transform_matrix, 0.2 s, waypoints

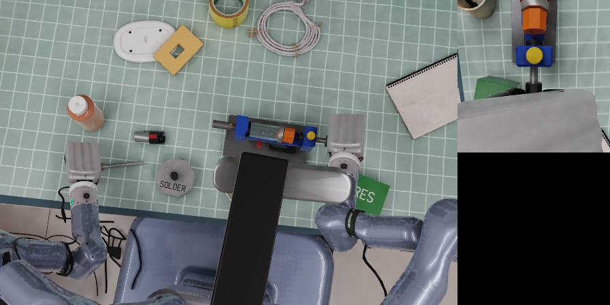R 425 -194 121, 1 18 -98, 100 -2 1, 26, tips -13 72 145, -28 112 142, -27 76 81, -46 82 80, -63 89 75. L 309 357 23, 2 -9 -100, 97 23 0, 34, tips 13 66 143, 28 117 141, 26 80 79, 43 82 74, 61 89 69. Camera 141 7 1386, 18 2 -98, 13 -99 0
right matrix: 0.017 1.000 0.009 0.425 0.983 -0.019 0.184 -0.194 0.184 0.005 -0.983 0.121; gripper: 0.026; thumb: -0.013 0.072 0.145; index: -0.028 0.112 0.142; middle: -0.027 0.076 0.081; ring: -0.046 0.082 0.080; little: -0.063 0.089 0.075
left matrix: -0.226 0.974 0.022 0.309 0.969 0.227 -0.092 0.357 -0.095 0.001 -0.995 0.023; gripper: 0.034; thumb: 0.013 0.066 0.143; index: 0.028 0.117 0.141; middle: 0.026 0.080 0.079; ring: 0.043 0.082 0.074; little: 0.061 0.089 0.069

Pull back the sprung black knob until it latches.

right matrix: 0.028 1.000 0.011 0.425 0.984 -0.030 0.175 -0.200 0.175 0.005 -0.985 0.121; gripper: 0.053; thumb: -0.013 0.061 0.148; index: -0.028 0.121 0.145
left matrix: -0.156 0.988 0.017 0.310 0.982 0.157 -0.101 0.345 -0.102 0.001 -0.995 0.053; gripper: 0.040; thumb: 0.013 0.067 0.143
